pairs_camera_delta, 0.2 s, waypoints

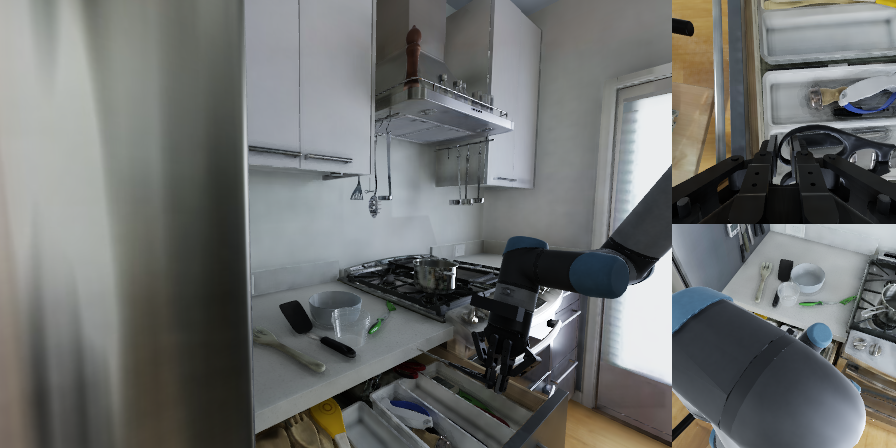R 327 321 551, -31 94 -13, -52 -5 85, 12. Camera 379, 0 -100 -7

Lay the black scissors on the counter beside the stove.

position x=+1 y=-37 z=-1 rotation rx=+0.3 ry=+0.3 rz=+0.1 grip=-12
